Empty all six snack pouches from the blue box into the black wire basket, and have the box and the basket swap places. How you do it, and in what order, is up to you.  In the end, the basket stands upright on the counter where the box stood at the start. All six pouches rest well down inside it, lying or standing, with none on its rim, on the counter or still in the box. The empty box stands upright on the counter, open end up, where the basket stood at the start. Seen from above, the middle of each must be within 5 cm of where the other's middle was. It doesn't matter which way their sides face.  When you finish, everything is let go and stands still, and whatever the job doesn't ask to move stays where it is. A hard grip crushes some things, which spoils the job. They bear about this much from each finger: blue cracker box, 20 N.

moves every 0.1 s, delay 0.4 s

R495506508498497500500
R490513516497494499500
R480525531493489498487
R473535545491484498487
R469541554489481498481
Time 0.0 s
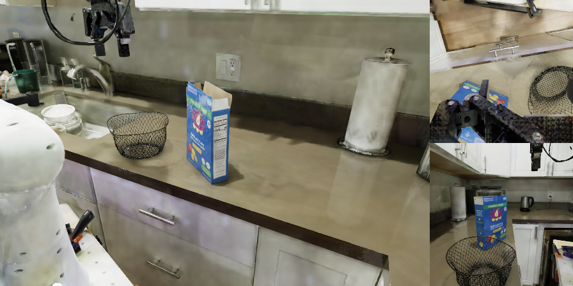C526 R444530413503599490421508561089e394473311

R468542560488480498491
R470541562488480498484
R470540564488480498492
R469541565488481498485
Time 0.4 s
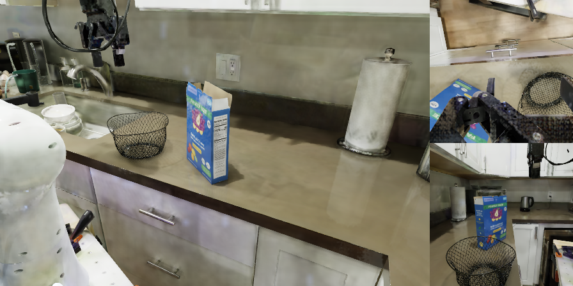C526 R437539421507598484414515550075e398470318

R468541566488481498492
R468545565488482498489
R468548564489483499500
R471548558490486499500
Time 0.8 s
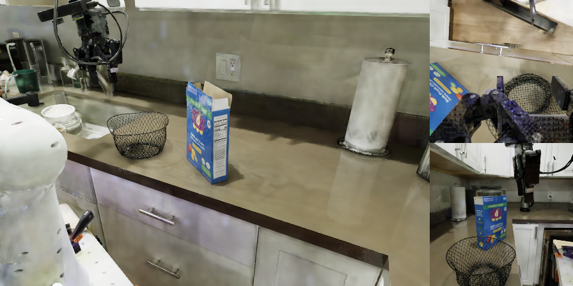C526 R429551434514596475407522531058e405465334

R474547553491488500500
R481536541493492500500
R486525530495495500500
R492510519496498500500
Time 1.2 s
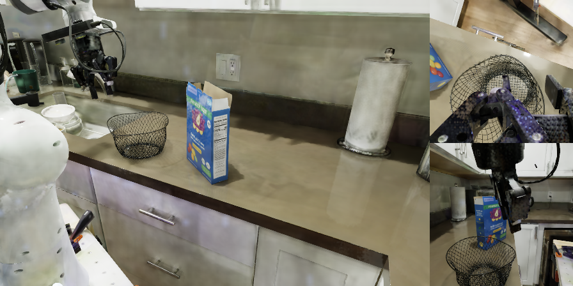C526 R420564449524592468404528508046e417464357

R497499511
R499493506
R500491503
R501492501
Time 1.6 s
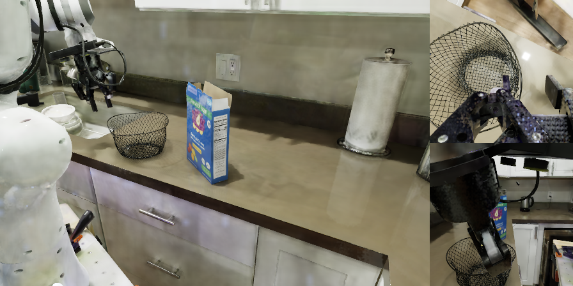C526 R414577460526590465404527497046e426470376

R500494501
R500497501
hold
hold
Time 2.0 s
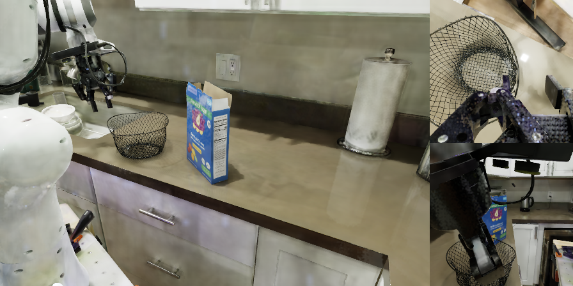C526 R413576462526589464404527496046e427472379

R501502500
hold
hold
hold
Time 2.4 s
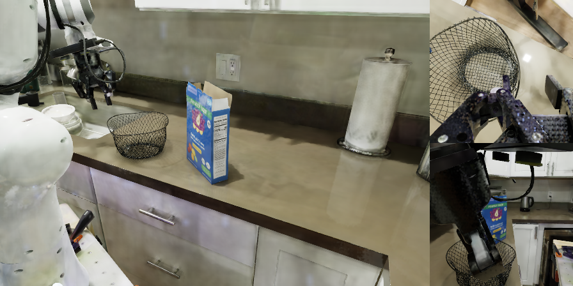C526 R413575462527589463404528496046e427472379

hold
hold
R505513495
R509527490
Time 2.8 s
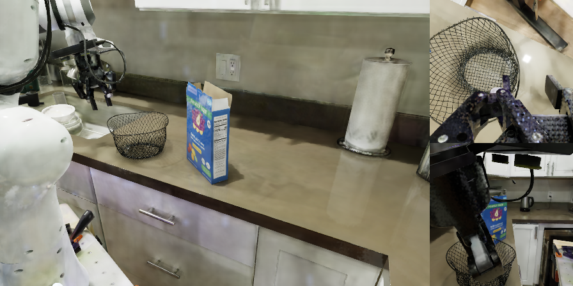C526 R413576462527589463404528496046e427472380

R511531488
R513539487
R513538488
R512536489
R509526492503500501500
R507520494503500501500
R505516496503500501500
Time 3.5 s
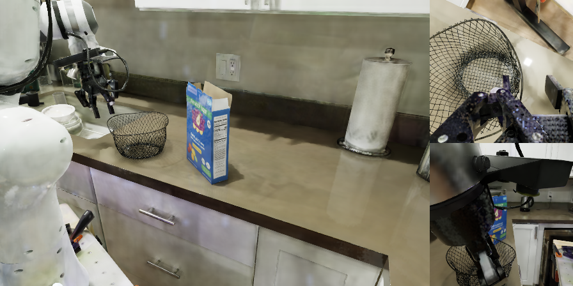C526 R415583459528588461404528496046e428473380

R504511497503500500460
R503509498503500500460
R503507499503500500460
R502506500503500501468
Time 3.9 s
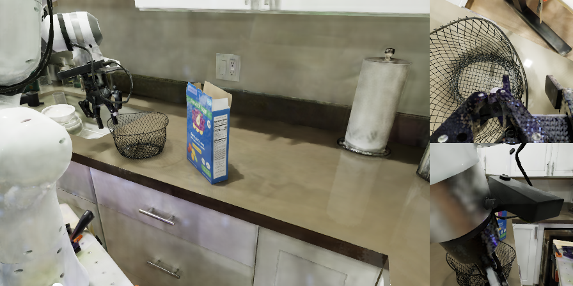C526 R418590456527588461404528496046e429473381

R502506500503500501478
R502506500503500501489
R503505499
R502504499
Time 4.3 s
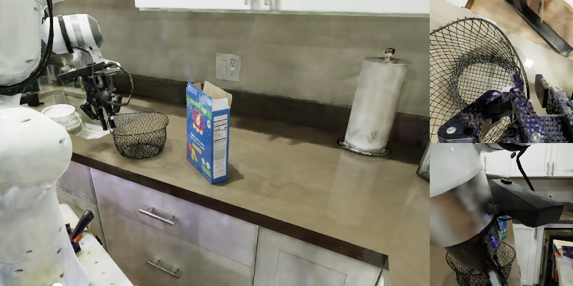C526 R418591456528588461404528496017e429473381

R502504498
R502504498
R501504497
R501504497
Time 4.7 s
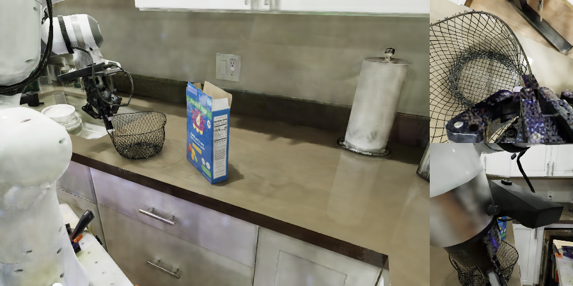C526 R418591456527588462404528496003e429473381

R501504497
R501498497
R501492497
R501486497
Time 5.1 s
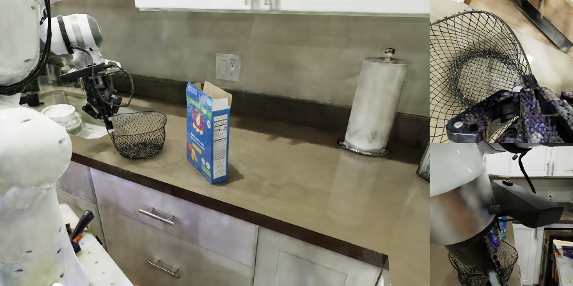C526 R418591456528589464404528497003e429473380

R501480497
R499480497
R498481497
R497484496
R497486495
R497488495
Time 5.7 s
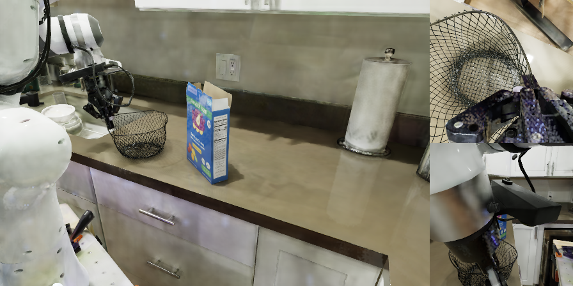C526 R419590457528589464404529498003e428472379

R497488494
R498488495
R499490495
R500493497
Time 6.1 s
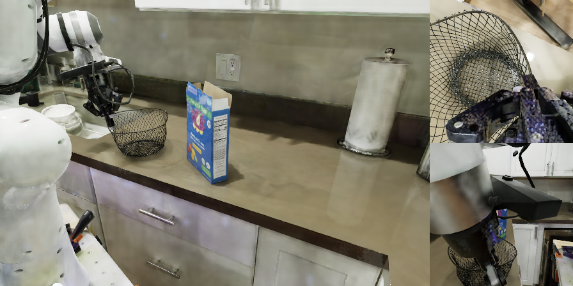C526 R419589457528590465404529498003e428472378

R500497499
hold
R499502501
R499502502
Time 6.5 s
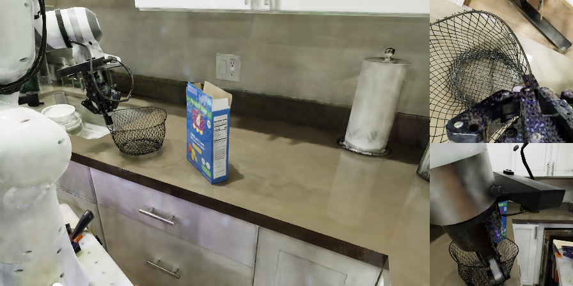C526 R419587456527589464404528497003e427471377

R499502502
R499502502
R499502502
R499502502
R499502502
R499502502
R500501502
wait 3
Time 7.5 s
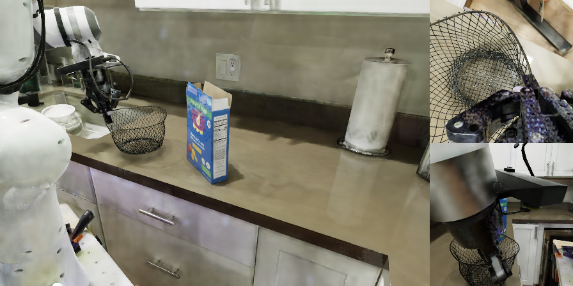C526 R419586455527589463404528496003e427471376

hold
hold
hold
R509499505500498499497
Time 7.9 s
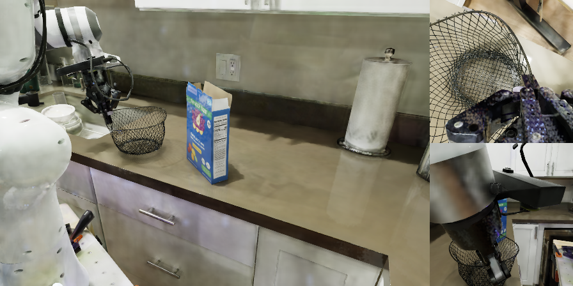C526 R419586456527589463404527497003e428471377

R517499510500495499497
R536498522500489499497
R550499531500484500497
R560501538500482500497
R564503542500480501497
R561508543500480501497
R558512544501480502497
R540518535501484502497
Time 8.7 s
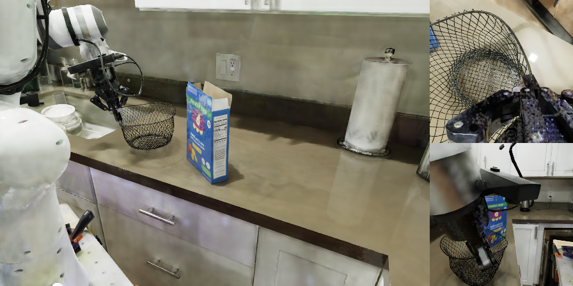C526 R428585461531589466405529488003e430472378

R525522526502488502497
R510521517502492501497
R502517512502494500497
R500511509502495500497
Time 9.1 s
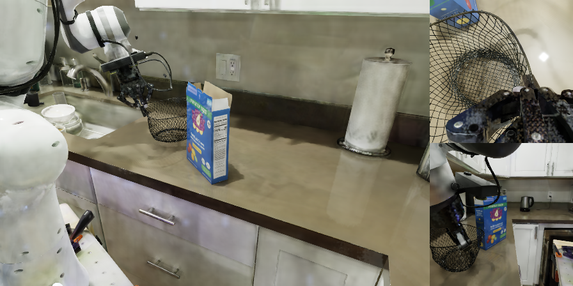C526 R447585471537588470408528472003e435475382

R499506509502496500497
R499504509503496500497
R499503509503496500497
R499503509503496500497
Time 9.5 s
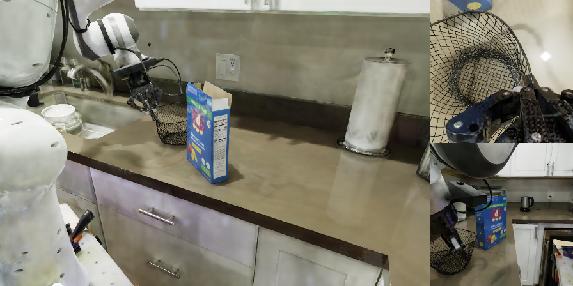C526 R451591474537588472410527466003e438478386

R500503508503496500497
R500503506502497500497
R500503503
R500502500
R500502499
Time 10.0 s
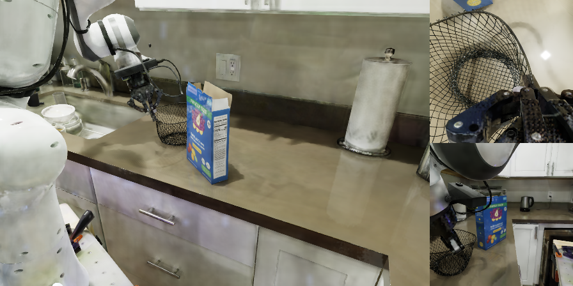C526 R451591475537589473410527466003e438478386

R501502499
R501502499
R500502498
R500502498
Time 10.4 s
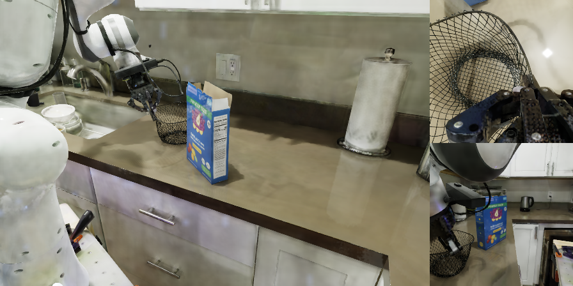C526 R451591476538589475411528464003e438478386

R499502497
R499502497
R499502497
R499502497500500500540
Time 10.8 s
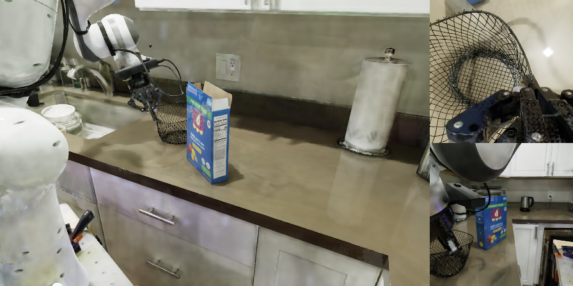C526 R451591477538589475411528464003e438478386

R499502497499501500540
R500501497499501500540
R499497500500501500530
R499495503500501500521
R499495503500501500511
R499495503
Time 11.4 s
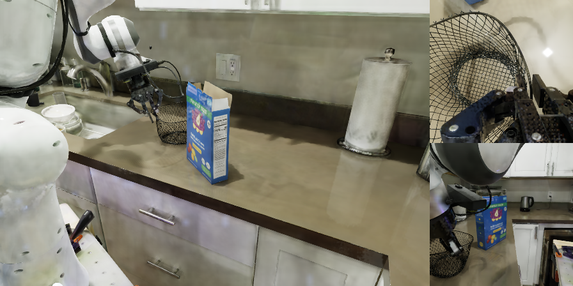C526 R451593476538589475411527464020e438478386

R499495502
R498497501
R498498500
R498499498
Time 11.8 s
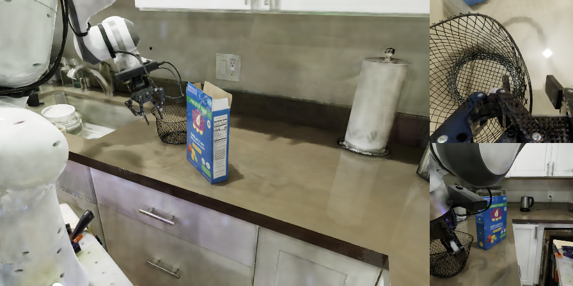C526 R451593476538589475411527464046e438478386

R498499497
R499500498
hold
R496489502
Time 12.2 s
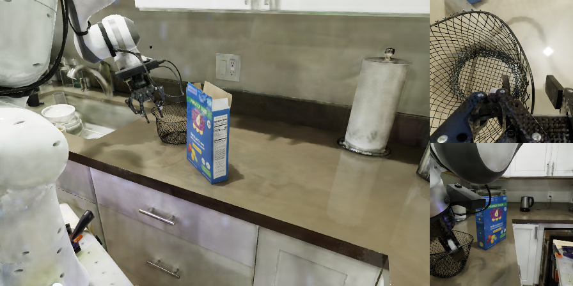C526 R451592477538589476411528464046e437478386

R492479505
R491466506498498499500
R491457505495497498500
R501465496488493495511
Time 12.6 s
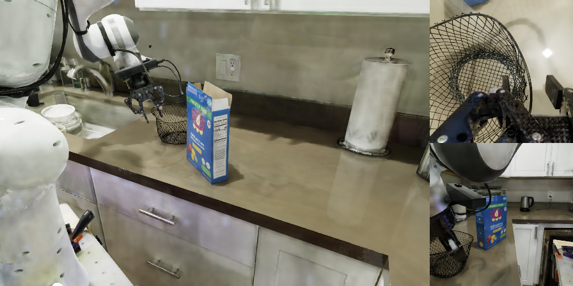C526 R451591476538589475411527464046e437478386

R511477489483490494511
R519490485479488493517
R526500486477487492508
R529505488476487492514
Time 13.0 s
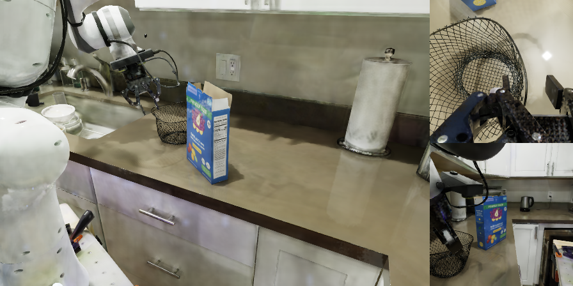C526 R448581477540587471412528463048e436478386

R529506489475487491508
R529505490475487492514
R529503490476488492508
R532500491477492494511
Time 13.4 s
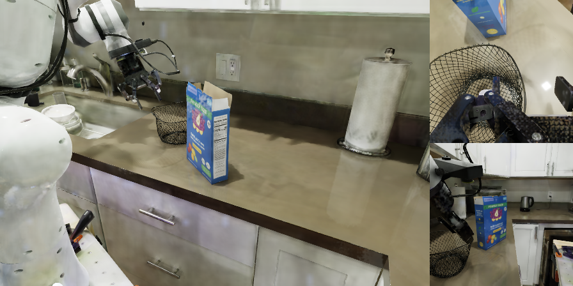C526 R451577470548577459417525450066e434479389

R536498491478495495500
R541496492480501497506
R545496493482506498500
R549495494484513500500
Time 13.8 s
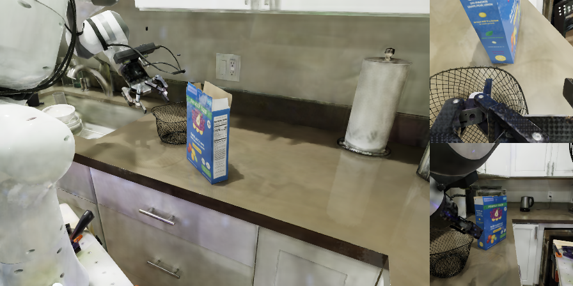C526 R458577464559561447425517437082e435484395

R552495495486517501500
R550496497488519501500
R546498499489519502500
R534502501492516503500
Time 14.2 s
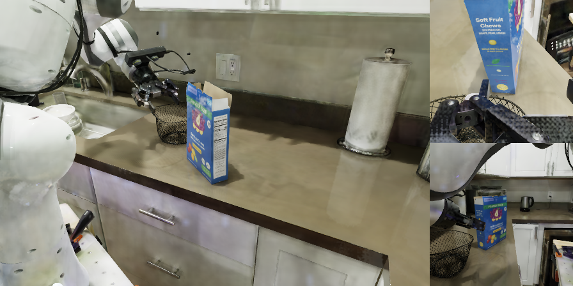C526 R468575459559547434423507437088e436490400

R524505503495512503500
R514507505497507503500
R507507505499504502500
R504506505
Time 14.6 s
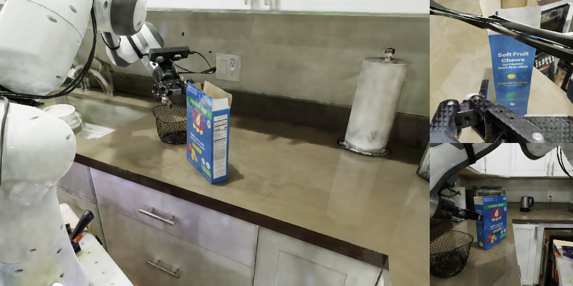C526 R482571455546537419413501451088e441498406

R504505504
R504505504
R504505504
R504505503
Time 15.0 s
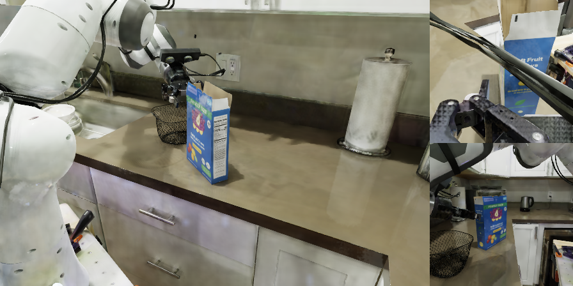C526 R486571455539534414409498458088e443505409

R503504502
R503503501
hold
hold
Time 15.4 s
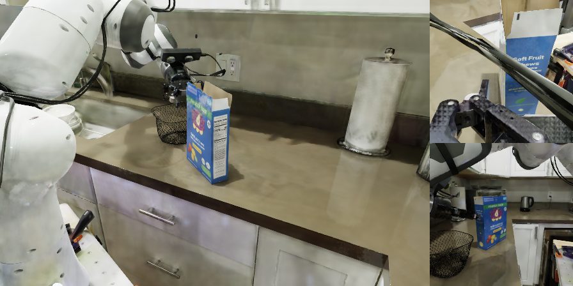C526 R486571456538535414409497459088e443506410

hold
hold
hold
hold
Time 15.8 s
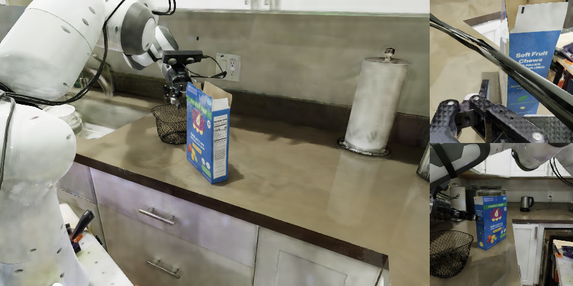C526 R487573456537535414409497459088e444507410

hold
R505504486
R510509473500498500500
R511510470
R514512460
R515513454502498499500
R511511459503498499500
R506508465503498499500
R500504476504499499500
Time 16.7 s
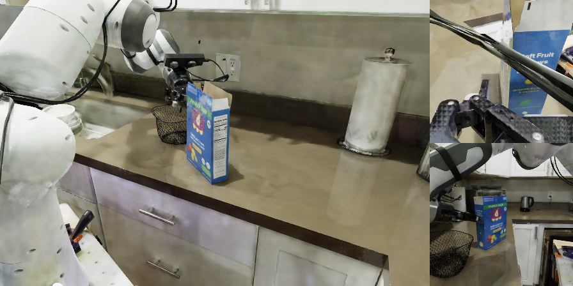C526 R489575452538533414409495458088e445505409

R496502484504499499500
R495501489504500499500
R495502492504500499500
R496503493504500499500
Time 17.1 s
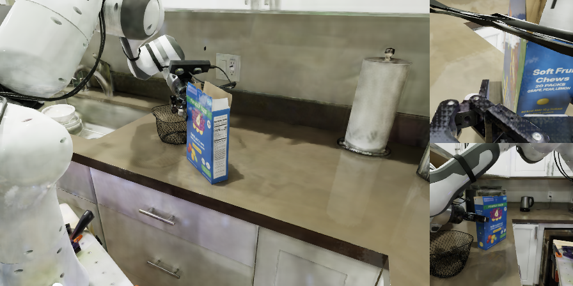C526 R494578444539532414410494457088e447499404

R496504493504500499500
R496502493504500499460
R497501494502500499460
R498500496501500500463
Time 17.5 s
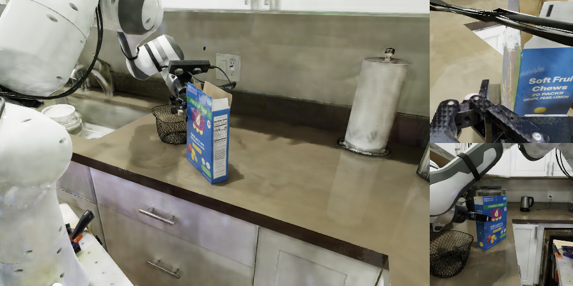C526 R494577442540532414410495456088e447497402

R499501498500500500473
R500502500500500500484
R501502502500500500493
R501502502
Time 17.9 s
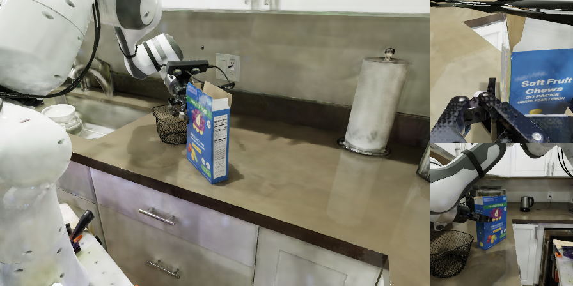C526 R493578441540535415410497456069e447495401

R501502502
R501502502
R501502502
R501502502
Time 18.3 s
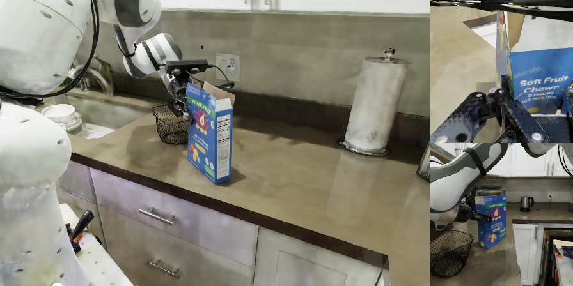C526 R493577440540535415410497456048e447493400

R501502502
R501502502
R503492500503494503500
R504482499507488505500
R505472497510481508500
R506461494512477508500
R506452489511475508500
R505448484510474507500
R504457482506480504500
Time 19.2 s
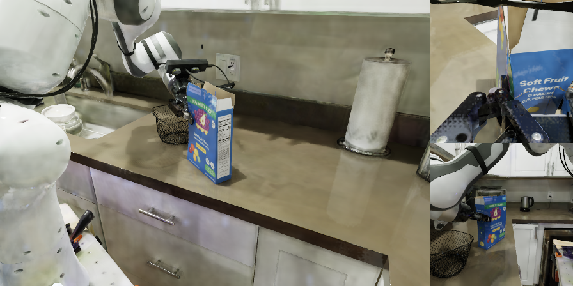C526 R493578441542539418412496453048e447491397

R503469481502486501500
R502482483498491500500
R502491488497494500500
R503494492496496500500
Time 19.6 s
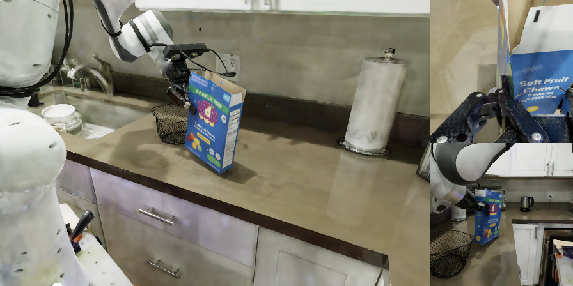C526 R494569443552555435423497436048e442478384

R504492495497496500500
R504490497498497500500
R503490498499497499500
R501492499
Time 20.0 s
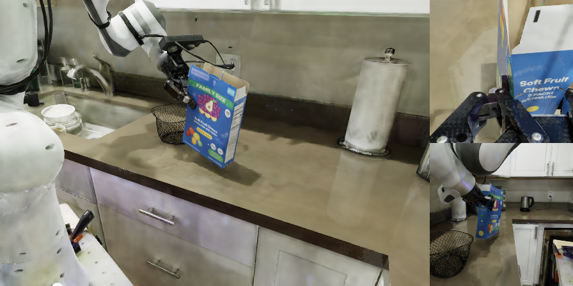C526 R494565439556557440427499431048e437472376

R500495499
hold
hold
R500502501
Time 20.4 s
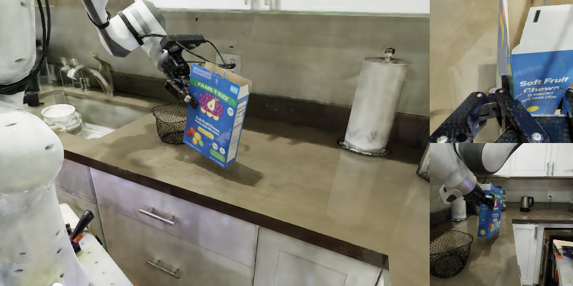C526 R495563438558555440430497429048e436471375

R500502501
R500502501
R501502501
R501502501
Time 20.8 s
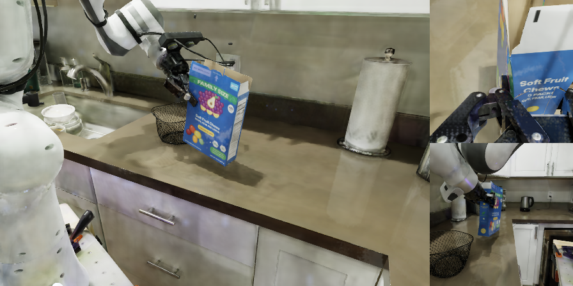C526 R495562438559555441430498428048e435470373

R500501501
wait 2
R500480505504495504500
R500458510509490507500
R498439513513485510500
R493427511515484512500
R483432513517485513500
R476444516518486513500
R470465522518489513500
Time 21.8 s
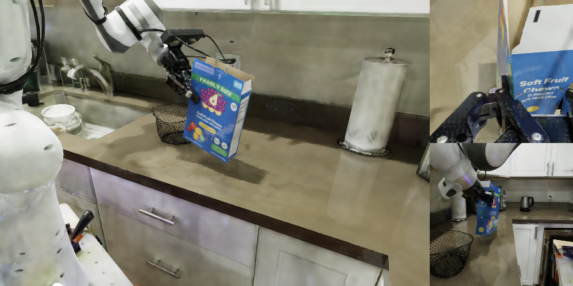C526 R496559441560559446434498425048e434469370

R467481526517492514500
R471493524514495513500
R470498528514496513500
R469499532514497513500
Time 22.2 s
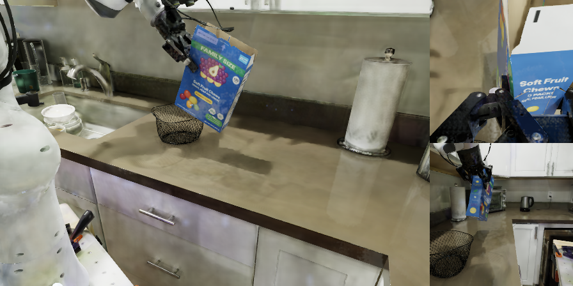C526 R491537449558575470447507415048e423464356

R468497532514497513500
R466495534515497514500
R464493536516497515500
R468493532514497513500
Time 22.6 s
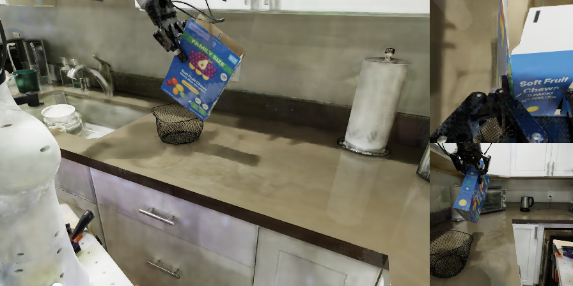C526 R483536457551585484451514414048e420463352

R467493532515497515500
R465495534516496517500
R472496526513497514500
R473498523513496514500
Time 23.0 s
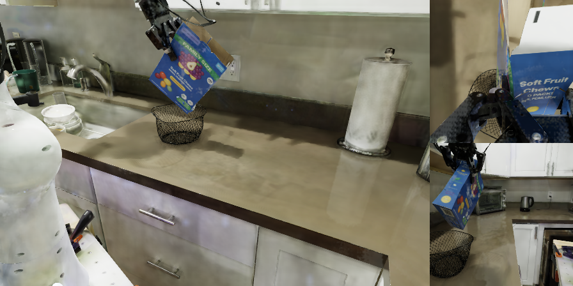C526 R475536466542591496451519415048e420463351

R472500523514496516500
R469504522516494519500
R470506519517494521500
R473508514517493522500
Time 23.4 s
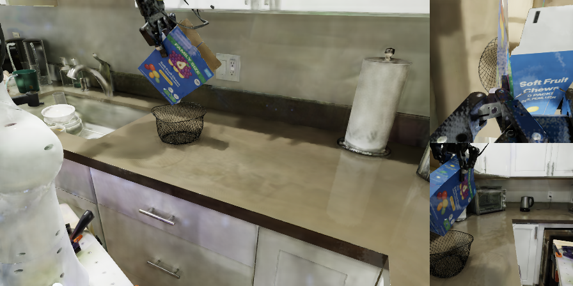C526 R467535476529595512451525417048e420463351

R476510510516493522500
R479511506516493522500
R480512503515492522500
R481513502515492522500
